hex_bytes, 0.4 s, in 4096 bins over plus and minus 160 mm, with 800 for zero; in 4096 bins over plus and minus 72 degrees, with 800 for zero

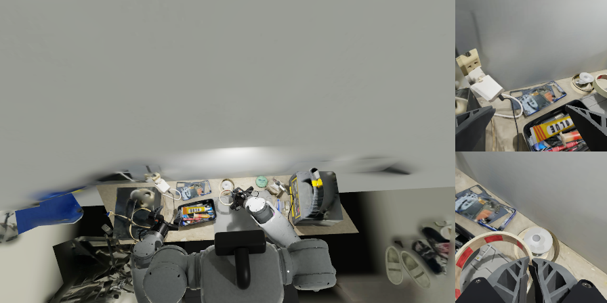R 22 1369 344, -49 69 53, 73 -1 68, 6. L -271 1248 231, 21 57 80, 97 -3 -24, 79. Camera 1473, 0 92 39, 100 1 0

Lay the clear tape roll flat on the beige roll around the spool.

8FB9C49786BA80B930FFF800800800800800800000
